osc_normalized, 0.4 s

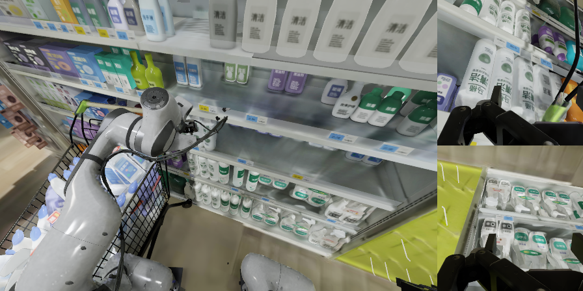R -16 -630 454, 40 -7 -91, 16 99 0, 89. L 468 127 601, 51 4 -86, -17 98 -6, 89. Camera -88 -55 1134, 68 3 -73, 3 -100 -1

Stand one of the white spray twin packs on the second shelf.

[0.000, 0.000, 0.000, 0.000, 0.000, 0.000, -1.00, -0.201, 0.614, 0.193, -0.122, 0.033, 0.092, -1.00]
